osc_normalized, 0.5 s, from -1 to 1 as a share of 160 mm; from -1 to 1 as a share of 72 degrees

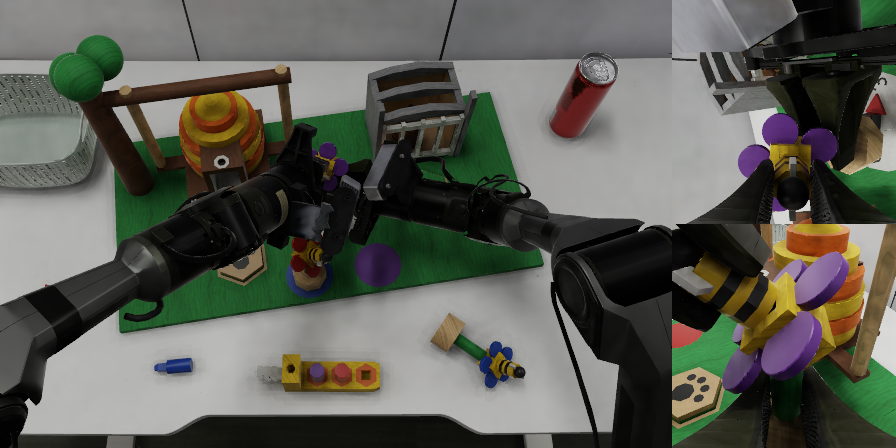R 405 14 125, 32 92 -22, 95 -32 1, 15. L 381 22 188, 64 -35 -68, -64 24 -73, 17. Camera -1 -8 889, 41 1 -91, 2 -100 0

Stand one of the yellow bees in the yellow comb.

[-0.006, 0.008, 0.005, 0.000, 0.000, 0.000, 1.00, -0.270, 0.019, 0.131, -0.011, 0.082, 0.044, 1.00]
